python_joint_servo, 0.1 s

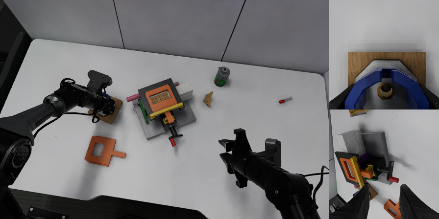R joints 16 70 -46 24 38 67, 284 -178 216, 48 39 -79, -77 -24 -59, 31. L joints -11 115 -69 -2 29 5, 423 230 46, 30 -6 -95, -23 -97 -1, 62. Camera 101 -46 870, 38 6 -92, 16 -99 0
right.servo_j([0.280, 1.218, -0.805, 0.426, 0.672, 1.176])
right.gripper.move(0.031)
left.servo_j([-0.188, 2.002, -1.204, -0.030, 0.506, 0.093])
left.gripper.move(0.062)

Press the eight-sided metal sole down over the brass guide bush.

left.servo_j([-0.161, 2.019, -1.242, -0.057, 0.528, 0.158])
left.gripper.move(0.020)
